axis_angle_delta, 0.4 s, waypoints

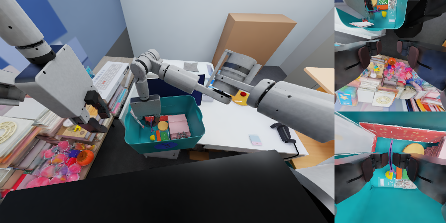R 449 53 55, -1 0 -100, -1 -100 0, 18. L 324 224 345, 0 1 -100, -100 3 0, 59. Base. Head -9 54. Camera 62 -10 751, 57 -8 -81, -14 -99 0

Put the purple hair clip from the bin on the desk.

right position: -0.9 -4.4 13.2; rotation: -0.31 0.95 0.08 0.5; gripper: 1.8
left position: 0.0 0.0 0.0; gripper: 5.9
base: 0.0 0.0 0.0
head: 0.1 -0.1
